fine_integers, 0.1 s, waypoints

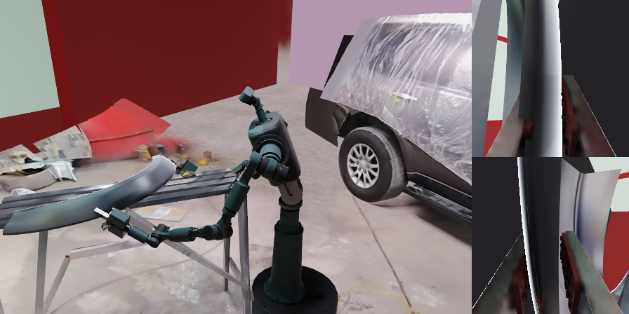R 752 -212 947, 70 23 67, 55 42 -72, 15. L 897 415 955, 90 -9 43, -35 44 82, 10. Base. Head -4 55. Camera 147 1702 1706, 11 -93 -34, -99 -11 0
75158,-21205,94717,-6450,5844,-9639,1502,89740,41493,95500,6900,9476,9337,978,0,0,0,-696,9614

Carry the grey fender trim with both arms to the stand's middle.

75197,-21311,93222,-6461,5831,-9673,0,89831,41350,94228,6900,9476,9337,0,-31,-27,-10,-666,9551
